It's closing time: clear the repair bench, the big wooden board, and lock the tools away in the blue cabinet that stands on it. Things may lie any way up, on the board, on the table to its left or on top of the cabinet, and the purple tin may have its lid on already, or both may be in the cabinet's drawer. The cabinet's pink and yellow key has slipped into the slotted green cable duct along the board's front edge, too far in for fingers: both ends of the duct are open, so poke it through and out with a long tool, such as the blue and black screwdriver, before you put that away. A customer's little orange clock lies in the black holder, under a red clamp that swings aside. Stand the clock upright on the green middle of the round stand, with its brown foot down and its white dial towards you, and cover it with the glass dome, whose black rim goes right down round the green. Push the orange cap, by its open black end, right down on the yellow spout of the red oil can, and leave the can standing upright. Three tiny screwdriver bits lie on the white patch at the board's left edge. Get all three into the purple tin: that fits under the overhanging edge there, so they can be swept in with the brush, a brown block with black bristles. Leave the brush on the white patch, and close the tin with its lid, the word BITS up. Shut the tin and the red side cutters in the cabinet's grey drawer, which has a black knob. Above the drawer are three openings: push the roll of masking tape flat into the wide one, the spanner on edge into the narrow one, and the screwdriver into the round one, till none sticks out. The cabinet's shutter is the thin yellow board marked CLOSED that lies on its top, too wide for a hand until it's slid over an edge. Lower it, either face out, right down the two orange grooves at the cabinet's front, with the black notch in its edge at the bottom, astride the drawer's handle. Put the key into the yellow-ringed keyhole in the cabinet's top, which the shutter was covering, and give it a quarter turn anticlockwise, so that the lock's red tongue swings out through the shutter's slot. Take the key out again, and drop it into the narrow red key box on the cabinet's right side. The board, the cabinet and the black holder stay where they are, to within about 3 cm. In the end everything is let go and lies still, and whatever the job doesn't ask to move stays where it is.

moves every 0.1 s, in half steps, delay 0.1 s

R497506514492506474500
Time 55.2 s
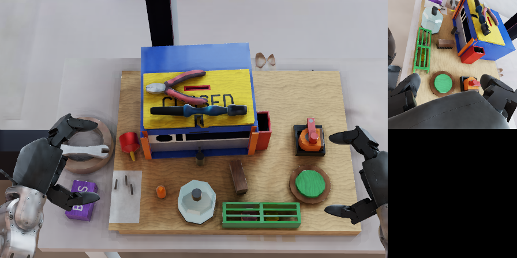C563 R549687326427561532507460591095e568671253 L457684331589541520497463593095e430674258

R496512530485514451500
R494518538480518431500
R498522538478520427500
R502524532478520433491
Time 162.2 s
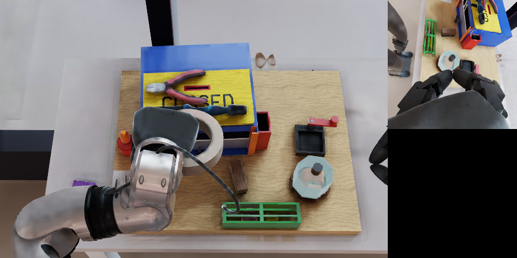C563 R563673324438574525502469595000e578649251 L491672323518597487530507595019e450657296

L546558491500494500490
L540558494502494498490
L532552498
L524542503506496498490
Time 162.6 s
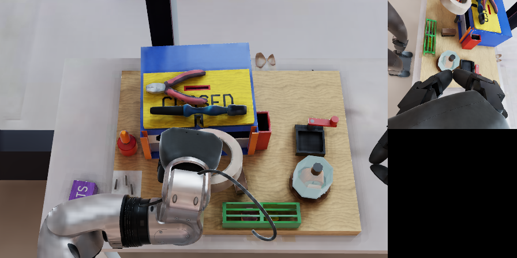C563 R563673324438574525502469595000e578649251 L499682321518597484527511596019e458662296

L518534505e521542479
L516526503e519540477
L514518505
L513508509508500500490
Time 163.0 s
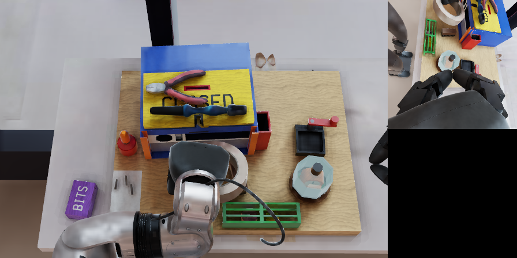C563 R563673324438574525502469595000e578649251 L501690320519597483526511596019e461668293

L510502507
L508504506
L508508506
L508512508e509518485
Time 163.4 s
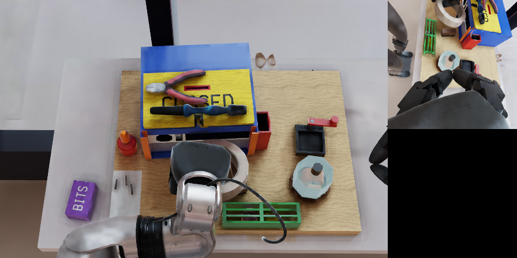C563 R563673324438574525502469595000e578649251 L501692321518597486526509596019e462670291

L508510508e509518485
L508506508
L508498506
L508496502
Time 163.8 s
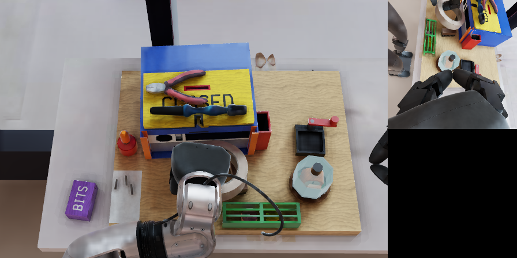C563 R563673324438574525502469595000e578649251 L501695322518597485525510596019e462673289

L508496502
L508496502
L508496502
L506496500
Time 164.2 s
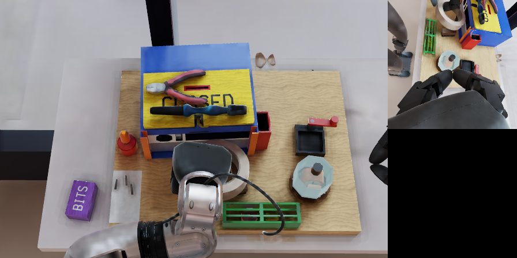C563 R563673324438574525502469595000e578649251 L502695322518597486526509596019e463673289

L502498500
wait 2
L504496506500500496490
L507494512498500494490
L507496510496500494490
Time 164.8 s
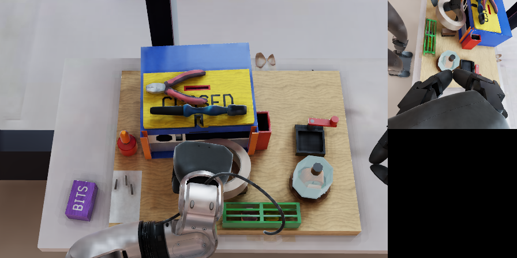C563 R563673324438574525502469595000e578649251 L503694323521597486526508596019e463673289

L503498510
L501496514
L501496512502500500490
L500494508
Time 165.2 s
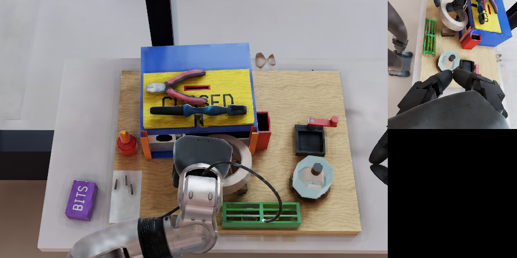C563 R563673324438574525502469595000e578649251 L503694324522596485526509596019e463673289

L502500506508500500490
L502506506514502501490
L500512508518500501490
L498512508518500503490
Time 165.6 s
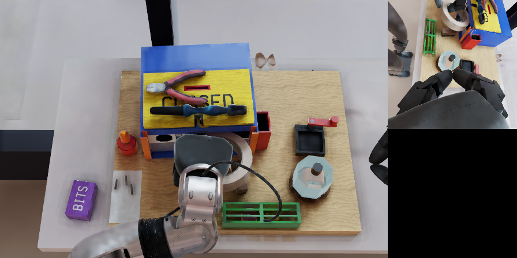C563 R563673324438574525502469595000e578649251 L503694325522597490526504597019e464673289

L500508506512500501490
L500508508512502501490
L501510510514502501490
L501510510512502501490
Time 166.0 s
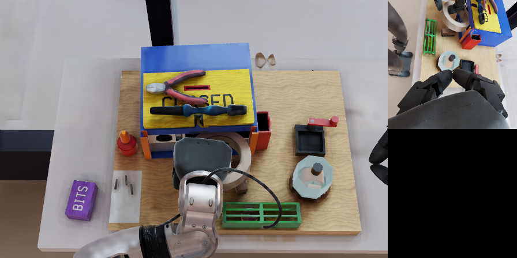C563 R563673324438574525502469595000e578649251 L503696327522598497525497597019e464675287

L503508512510500501490
L503506514508502502490
L501504512
L501502512
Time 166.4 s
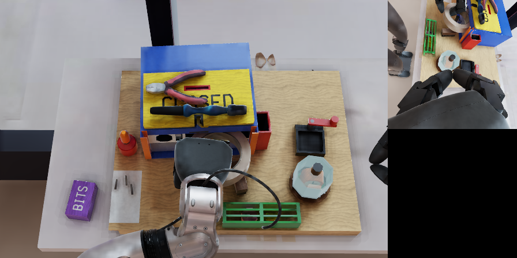C563 R563673324438574525502469595000e578649251 L503697329521598503526491596019e464676286

L501502514
L501502514
L501500514
L503500516
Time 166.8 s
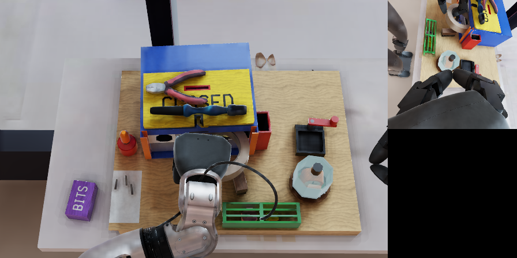C563 R563673324438574525502469595000e578649251 L503698331521598504526491596019e464676286

L503500514
L503500514
L503500516
L503500514
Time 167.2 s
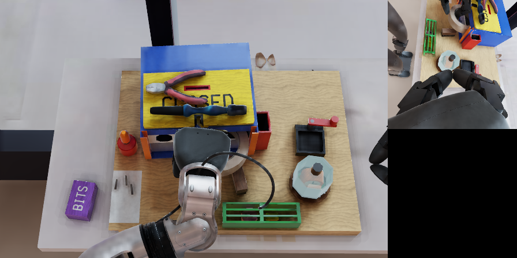C563 R563673324438574525502469595000e578649251 L502698334521598504526491596019e465676287

L504498508
L502498504
hold
L504498500
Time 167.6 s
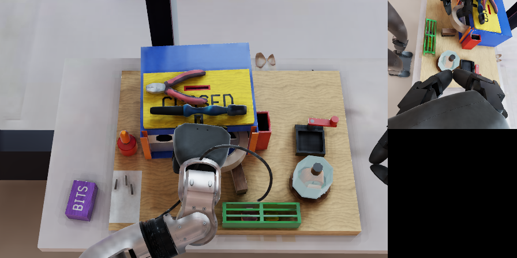C563 R563673324438574525502469595000e578649251 L502698335521598503526491596019e465675287

hold
hold
hold
hold
hold
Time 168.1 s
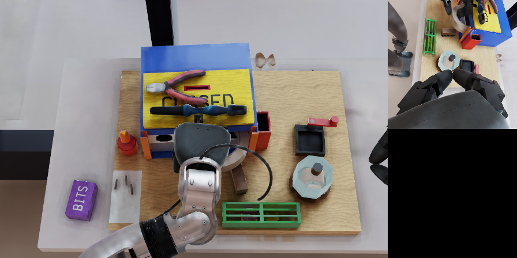C563 R563673324438574525502469595000e578649251 L503698335521598503526491596019e465675287

L502500500500500500514
L500500500500500500508
L500500500500500500505
hold
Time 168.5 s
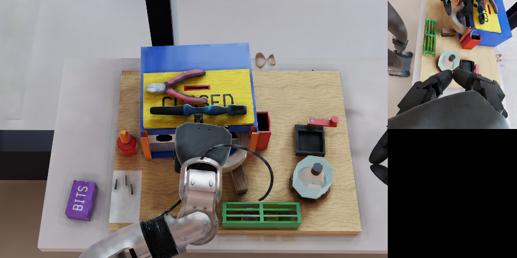C563 R563673324438574525502469595000e578649251 L503698335521598504526491596020e465675288

L494484498
L490466497
L494454474518512507500
L499452452535526512500
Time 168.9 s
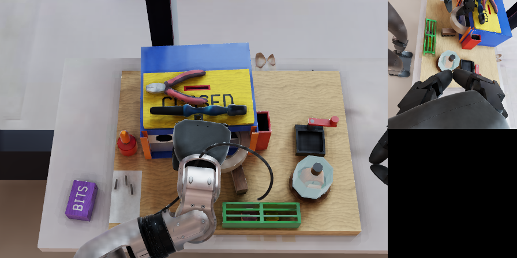C563 R563673324438574525502469595000e578649251 L502694334521598504527491596020e464674288

L505466446549536517500
L511480449553540519500
L510494461555542521496
L510502469555542521500
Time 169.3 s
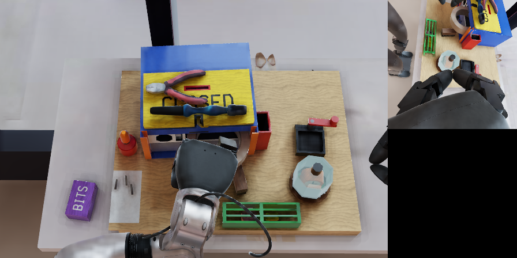C563 R563673324438574525502469595000e578649251 L503689327514595527548470582020e457675286

L511512479551542521481
L511516485551542519482
L508528496551542521490
L508538500551540523500
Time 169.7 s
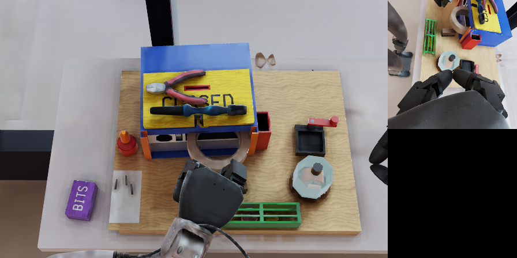C563 R563673324438574525502469595000e578649251 L505690324514583553571454554001e451676283

L507560516549540523500
L504574530551540523500
L495560524531524516500
L495534510513510509500
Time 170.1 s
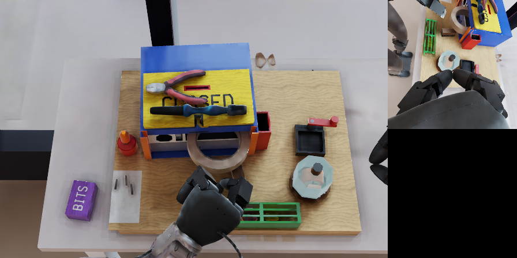C563 R563673324438574525502469595000e578649251 L507698326521565573586452518000e450678281

L492512502
L494510500
L496508498
L494508500
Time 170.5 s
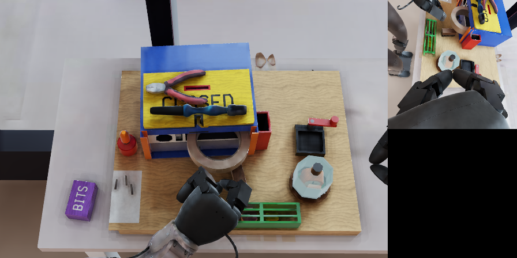C563 R563673324438574525502469595000e578649251 L507700327522562575587453513000e451678280

L496506500
L498504500
hold
hold
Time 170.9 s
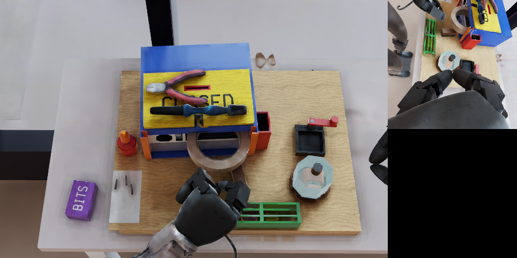C563 R563673324438574525502469595000e578649251 L506701327521563575588454514000e451679280

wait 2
L498500506
L499500512
L501500512
L501496514
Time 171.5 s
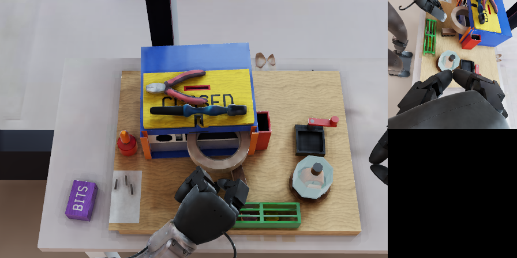C563 R563673324438574525502469595000e578649251 L506702328520563575587454515000e451679280

L501496516
L501496514500500498500
L501494514
L501490514
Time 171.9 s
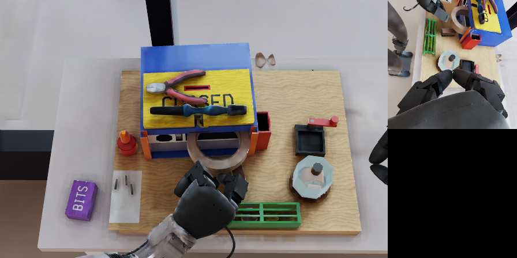C563 R563673324438574525502469595000e578649251 L505702330520564574587454516000e452678281

L501490514
L501490514
L501492518
L501492516
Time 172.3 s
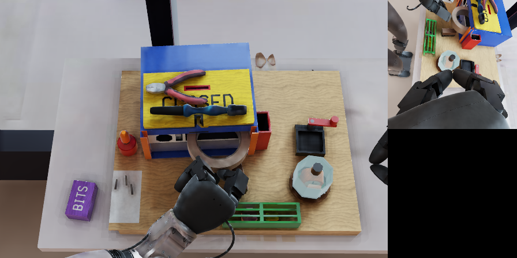C563 R563673324438574525502469595000e578649251 L506701332521564574587453516000e452678282

L499494516
L501494516
L499494516
L499496518
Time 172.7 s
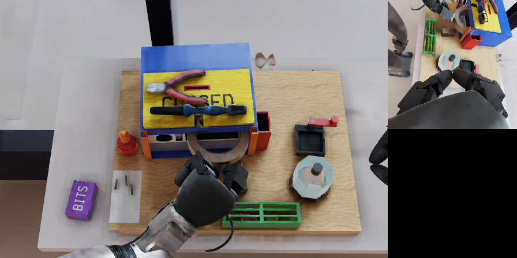C563 R563673324438574525502469595000e578649251 L506701334521564574587453515000e453677283

L499494520
L495496520
L495494520
L495494522
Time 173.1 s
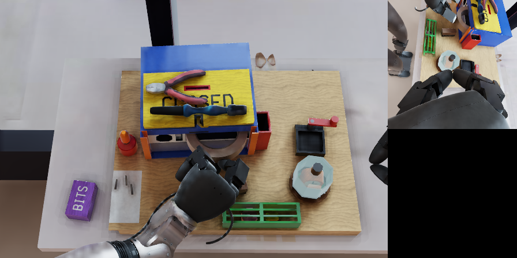C563 R563673324438574525502469595000e578649251 L506701337521564574587453515000e454677283

L499494518
L501496516
L501494518
L501494516
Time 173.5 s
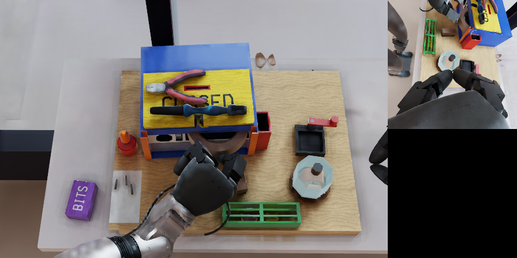C563 R563673324438574525502469595000e578649251 L505701339521564574587454516000e455676284

L499494518
L499494518
L499494518
L501494518
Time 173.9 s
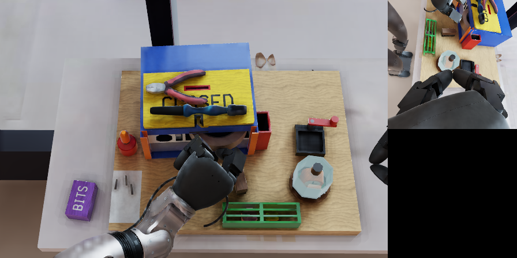C563 R563673324438574525502469595000e578649251 L505701341521564574587454516000e456676285

L501494520
L501494516
L499494518
L499492518
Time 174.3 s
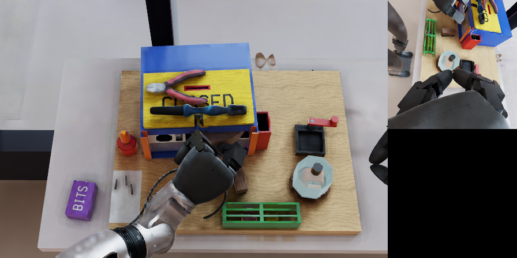C563 R563673324438574525502469595000e578649251 L505701344521564574587453516000e457676286

L499494518
L501494518
L499494520
L497494518
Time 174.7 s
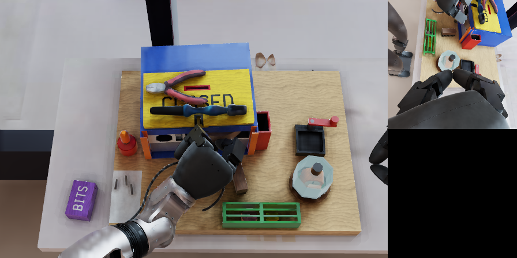C563 R563673324438574525502469595000e578649251 L505701346521564574587453516000e459675287

L499494512
L500494506
L500492506
L502492504
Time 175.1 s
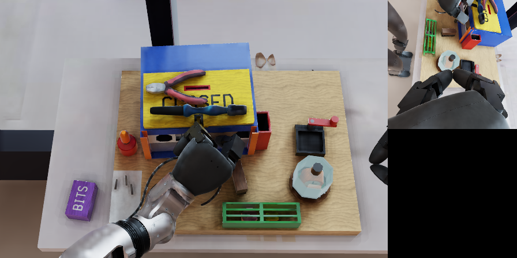C563 R563673324438574525502469595000e578649251 L505701347521564574587453516000e460675287

L502492504
L502494504
L502496502
hold
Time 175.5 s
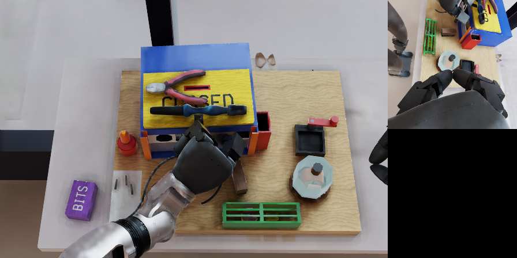C563 R563673324438574525502469595000e578649251 L505700348521564574587453516000e459675287

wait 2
L490498471494492498500
L480496441488486495500
L459500422473472488500
L447500425461462480500
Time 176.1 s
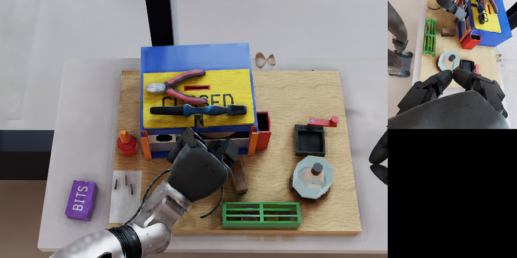C563 R563673324438574525502469595000e578649251 L501701343516568571585453526000e454675285

L430502438455454477500
L423504445452452475500
L415504453450450473500
L405506460450450471500
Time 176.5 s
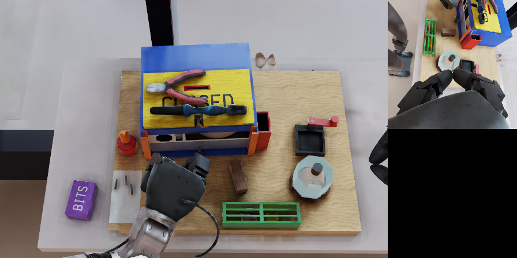C563 R563673324438574525502469595000e578649251 L486703331506586550563458565000e443676278

L428506470463464476519
L455502481475476481519
L471502488483486487536
L469502490485486491531
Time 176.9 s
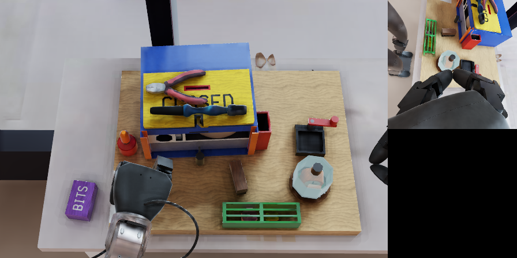C563 R563673324438574525502469595000e578649251 L476704328509593535547465581009e437674274

L467504490486488493540
L469504490486488493536
L469504490485490491540
L471506490485490491539
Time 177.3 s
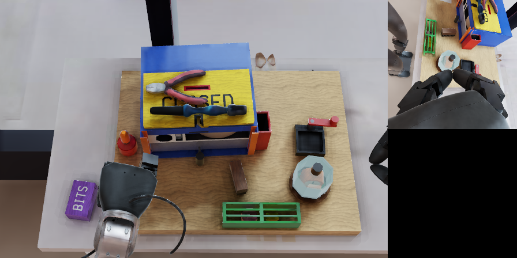C563 R563673324438574525502469595000e578649251 L471704326511595527538470587042e434673272

L435510488473482482531
L403512486460472472522
L382514497450472463515
L383508515449476459510
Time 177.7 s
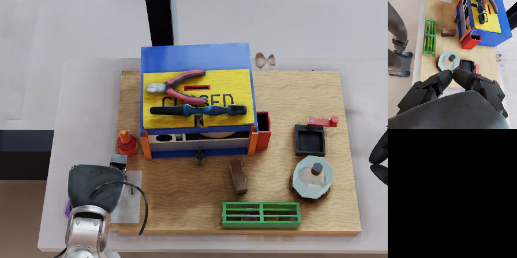C563 R563673324438574525502469595000e578649251 L458707324519598510524485596068e429669268

L419504517468486472508
L462500506487494483507
L490496501498498494506
L490498499500498500505
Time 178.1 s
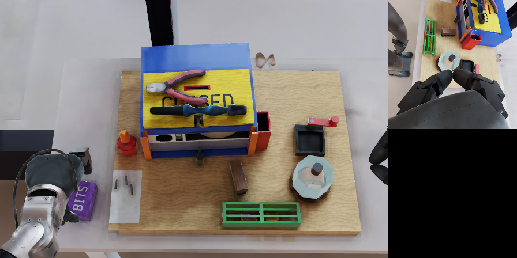C563 R563673324438574525502469595000e578649251 L447708326535594495515499599072e425664266

L488498499500498504505
L488498499500498504505
L492500498500498502505
L494500498500498502505
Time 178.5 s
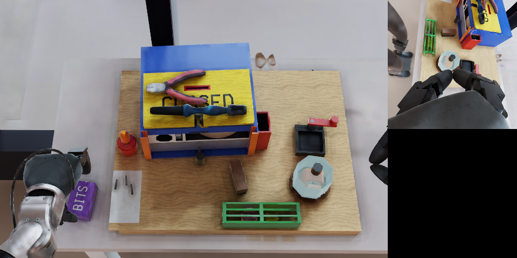C563 R563673324438574525502469595000e578649251 L446708326535594495515500599072e425664266

L496500500500500502505
L498500500500500502505
L500500500500500500505
L498500500500500500505
L500508500500500500505
L502518500500500500505
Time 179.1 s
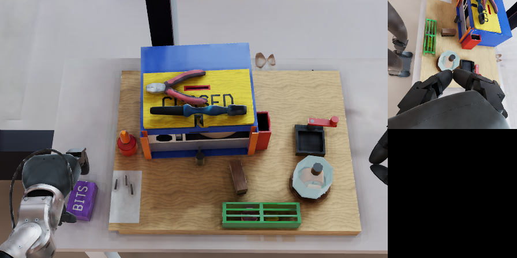C563 R563673324438574525502469595000e578649251 L446708326534594495514500599072e425664266

L504522500500500500505
L506518498500502500505
L506516498500502500505
L506518498500502500505
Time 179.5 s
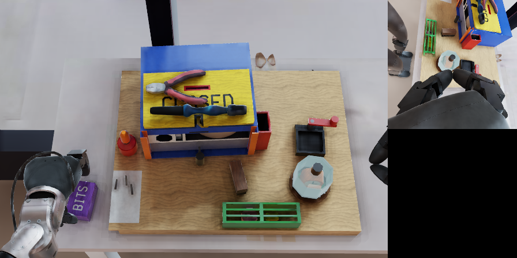C563 R563673324438574525502469595000e578649251 L446711326534594496513499599072e426665266

L506522498498502500505
L508522496498502500505
L508516498500502500505
L506508500500502500505
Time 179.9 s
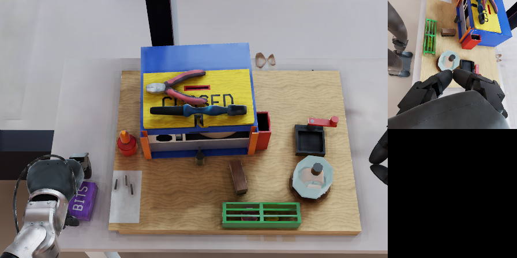C563 R563673324438574525502469595000e578649251 L446713326533594496514500599072e427666266

L504506498500502498505
L506504498500502498460
L506502498500502498460
L506502500500500498460
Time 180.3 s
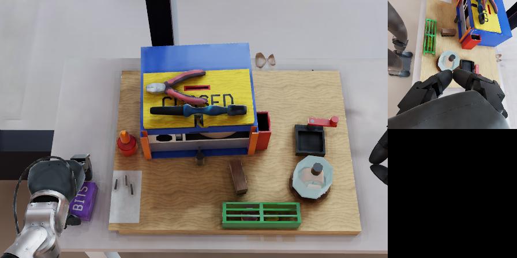C563 R563673324438574525502469595000e578649251 L446714326533594496514499599065e427667266

L504502500500500498460
L504502500500500500460
L504502498500500500460
L504502498
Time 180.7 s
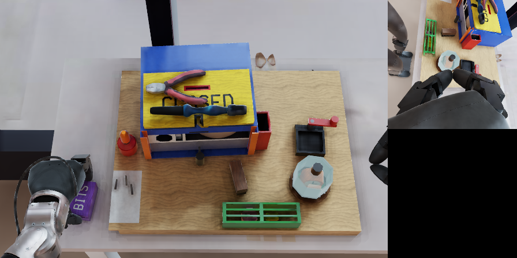C563 R563673324438574525502469595000e578649251 L446714326534594496514499599063e427667266

L504502498
hold
hold
L500488500
L498474500
